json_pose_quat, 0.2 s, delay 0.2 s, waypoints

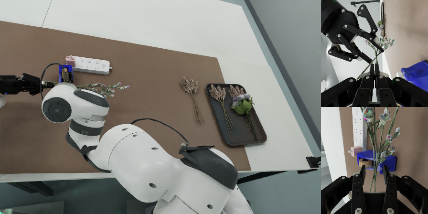R 470 143 127, 72 8 -69, -69 -7 -72, 41. L 465 219 127, 13 -99 0, 8 1 -100, 4. Camera -36 -5 851, 49 -27 -82, -8 -96 27
{"right": {"position": [0.470, 0.143, 0.127], "rotation": [0.294, -0.683, 0.616, -0.261], "gripper": 0.041}, "left": {"position": [0.465, 0.219, 0.127], "rotation": [0.075, -0.015, 0.708, -0.703], "gripper": 0.004}}

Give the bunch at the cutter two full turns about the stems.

{"right": {"position": [0.471, 0.148, 0.129], "rotation": [0.296, -0.684, 0.612, -0.266], "gripper": 0.040}, "left": {"position": [0.465, 0.219, 0.128], "rotation": [-0.139, -0.215, 0.672, -0.695], "gripper": 0.000}}
